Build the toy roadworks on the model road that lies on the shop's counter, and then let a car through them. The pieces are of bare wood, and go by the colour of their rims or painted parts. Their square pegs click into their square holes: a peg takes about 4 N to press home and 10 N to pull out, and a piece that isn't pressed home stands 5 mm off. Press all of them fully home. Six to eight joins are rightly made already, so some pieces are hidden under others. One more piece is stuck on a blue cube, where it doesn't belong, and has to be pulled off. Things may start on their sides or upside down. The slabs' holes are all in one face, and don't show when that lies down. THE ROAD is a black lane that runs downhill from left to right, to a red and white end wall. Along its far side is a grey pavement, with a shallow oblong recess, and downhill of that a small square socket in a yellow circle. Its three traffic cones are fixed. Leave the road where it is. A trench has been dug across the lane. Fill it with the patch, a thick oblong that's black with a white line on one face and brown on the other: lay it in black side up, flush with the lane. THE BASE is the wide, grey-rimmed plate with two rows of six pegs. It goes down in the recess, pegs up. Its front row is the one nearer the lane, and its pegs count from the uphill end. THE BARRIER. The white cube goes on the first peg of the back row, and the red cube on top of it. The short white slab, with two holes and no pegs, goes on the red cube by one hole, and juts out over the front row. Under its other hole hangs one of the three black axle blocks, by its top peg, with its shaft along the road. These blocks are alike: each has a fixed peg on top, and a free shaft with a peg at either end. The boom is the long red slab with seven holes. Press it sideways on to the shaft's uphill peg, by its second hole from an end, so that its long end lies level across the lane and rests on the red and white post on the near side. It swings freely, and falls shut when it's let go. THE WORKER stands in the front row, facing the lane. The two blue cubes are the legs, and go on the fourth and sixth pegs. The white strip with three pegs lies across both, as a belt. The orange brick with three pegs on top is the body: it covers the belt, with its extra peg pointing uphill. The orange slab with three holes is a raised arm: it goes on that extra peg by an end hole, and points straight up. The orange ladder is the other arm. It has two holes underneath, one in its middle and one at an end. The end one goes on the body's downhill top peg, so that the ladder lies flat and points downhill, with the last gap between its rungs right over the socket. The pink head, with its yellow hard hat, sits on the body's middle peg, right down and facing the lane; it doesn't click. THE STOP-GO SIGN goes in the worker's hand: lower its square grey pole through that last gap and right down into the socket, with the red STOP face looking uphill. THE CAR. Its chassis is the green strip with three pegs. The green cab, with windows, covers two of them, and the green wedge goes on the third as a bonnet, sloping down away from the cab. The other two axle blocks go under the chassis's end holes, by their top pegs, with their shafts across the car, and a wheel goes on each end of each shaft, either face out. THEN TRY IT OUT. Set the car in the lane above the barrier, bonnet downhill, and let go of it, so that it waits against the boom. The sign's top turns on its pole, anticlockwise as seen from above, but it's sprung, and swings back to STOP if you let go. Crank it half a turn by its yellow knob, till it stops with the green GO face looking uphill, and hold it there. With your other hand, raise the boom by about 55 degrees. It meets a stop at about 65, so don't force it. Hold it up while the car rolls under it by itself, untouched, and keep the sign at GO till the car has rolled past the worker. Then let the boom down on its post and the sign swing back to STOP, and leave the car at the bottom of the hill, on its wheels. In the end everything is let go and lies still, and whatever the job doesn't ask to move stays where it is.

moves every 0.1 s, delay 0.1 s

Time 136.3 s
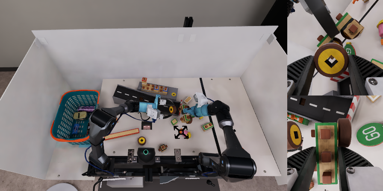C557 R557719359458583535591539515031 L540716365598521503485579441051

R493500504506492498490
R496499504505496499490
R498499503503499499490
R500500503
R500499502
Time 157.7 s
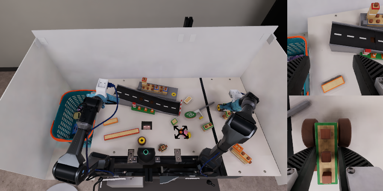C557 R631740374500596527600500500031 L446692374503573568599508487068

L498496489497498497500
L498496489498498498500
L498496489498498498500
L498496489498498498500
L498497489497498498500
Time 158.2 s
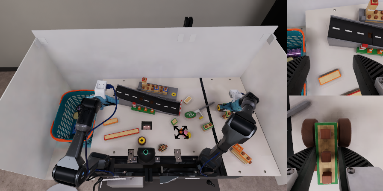C557 R631740374500596527600500500031 L446692370505576565599503489068

L498496492
L498496495
L498495498
L498495499
L498495499
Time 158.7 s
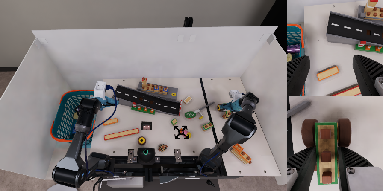C557 R631740374500596527600500500031 L446693368505577563599501490068

L498496499
L498496499
L498498499
L499499499
hold
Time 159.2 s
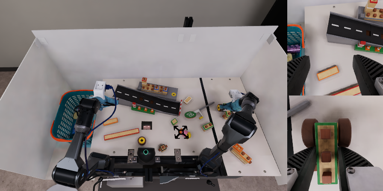C557 R631740374500596527600500500031 L446692368505577564600501490068

hold
hold
R500503500
R499506500
R499508500
R500510501
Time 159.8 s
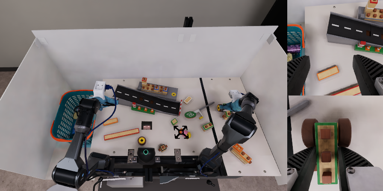C557 R631741374500596527600500500031 L446692368505577564600501491068

R500508501
R499509502
R499511502
R498509502
R498507502
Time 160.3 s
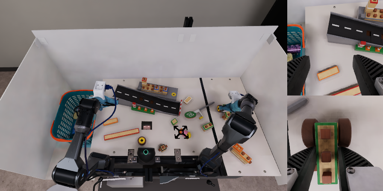C557 R631743374501596528600499499031 L446692368505577564600501491068

R498505502
R498505502
R497505502
R498505502
R498504501
R498503501
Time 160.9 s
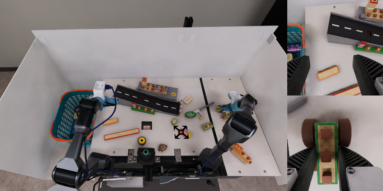C557 R631744374501596528600499500031 L446692368505577564600501491068

R498502500
R498502500
R498502500
R498502500
R499502499
R499502499
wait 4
R499501499500500500519
R499501499500500500519
R499501499500500501516
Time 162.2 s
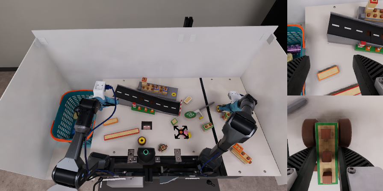C557 R631744374501596528600499500039 L446692368505577564600501491068

hold
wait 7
R500491498
R500482497
R498467496499501500500
R497454495499503500500
